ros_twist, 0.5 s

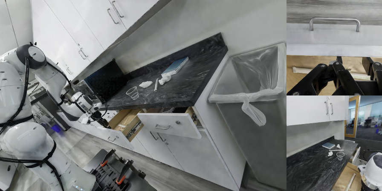R 333 357 -60, 7 -1 -100, -5 100 -2, 41. Camera 122 -694 324, 50 81 -31, 62 -58 -53

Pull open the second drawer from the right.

twist: {linear: {x: -0.035, y: -0.002, z: 0.014}, angular: {x: 0.00, y: 0.02, z: 0.01}}
gripper: {position: 0.040}
